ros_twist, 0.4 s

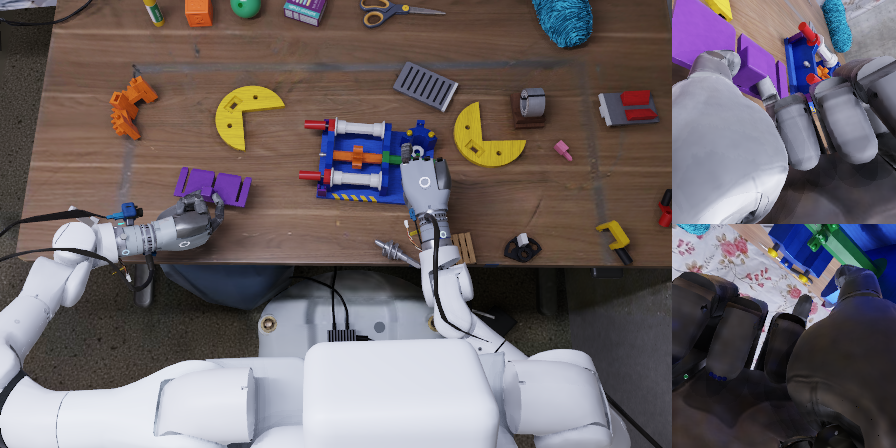R 478 -108 93, 65 -10 -76, -74 13 -66, 31, tips -58 -148 230, -56 -186 229, -25 -142 130, -7 -151 124, 12 -154 121. L 418 305 85, 92 -23 -31, -22 -97 7, 19, tips -51 151 225, -52 179 226, -20 146 129, -1 148 123, 18 153 118. Camera -14 54 1279, 29 -1 -96, -2 -100 0

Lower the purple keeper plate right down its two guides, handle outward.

right_twist: {linear: {x: 0.000, y: 0.000, z: 0.000}, angular: {x: 0.00, y: 0.00, z: 0.00}}
right_gripper: {position: 0.034}
right_thumb: {thumb_x: 0.000, thumb_y: 0.000, thumb_z: 0.000}
right_index: {index_x: 0.000, index_y: 0.000, index_z: 0.000}
right_middle: {middle_x: 0.000, middle_y: 0.000, middle_z: 0.000}
right_ring: {ring_x: 0.000, ring_y: 0.000, ring_z: 0.000}
right_little: {little_x: 0.000, little_y: 0.000, little_z: 0.000}
left_twist: {linear: {x: 0.036, y: -0.074, z: 0.068}, angular: {x: -0.31, y: 0.46, z: 0.42}}
left_gripper: {position: 0.000}
left_thumb: {thumb_x: 0.000, thumb_y: 0.000, thumb_z: 0.000}
left_index: {index_x: 0.000, index_y: 0.000, index_z: 0.000}
left_middle: {middle_x: 0.000, middle_y: 0.000, middle_z: 0.000}
left_ring: {ring_x: 0.000, ring_y: 0.000, ring_z: 0.000}
left_little: {little_x: 0.000, little_y: 0.000, little_z: 0.000}
